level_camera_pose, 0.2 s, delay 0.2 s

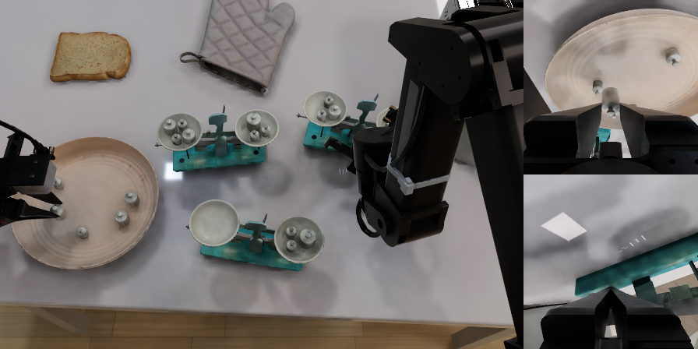R 193 680 408, 16 62 77, -86 -29 41, 0. L -302 637 284, 56 83 0, 0 0 100, 20. Camera 711, 1 88 47, 100 -1 0
R548670352516562577414471541000 L424659321556583500500500600020

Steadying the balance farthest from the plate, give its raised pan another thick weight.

R549673350516565574413473542000 L448644330558581498500503600009
